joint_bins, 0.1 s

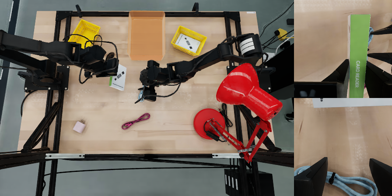R joints 7 116 62 7 8 9, -29 36 42, 7 70 -71, 99 -11 -1, 50. L joints 1 65 34 -22 3 -85, -9 162 111, -4 -60 -80, -8 -80 60, 16. Camera -312 15 953, 22 -1 -97, 0 -100 1

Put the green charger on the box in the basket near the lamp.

127 115 125 98 128 141 160 163 122 135 104 149 165 28
